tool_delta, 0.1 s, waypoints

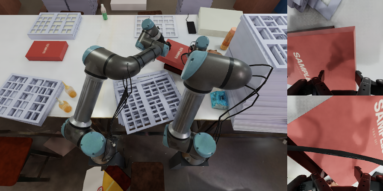R 398 863 856, 19 86 48, -49 -34 80, 71. L 173 855 947, 50 84 22, -73 28 62, 72. Camera 984, -1 86 51, 100 1 0

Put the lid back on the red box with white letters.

R499497499500500500501 L499492503501502499499
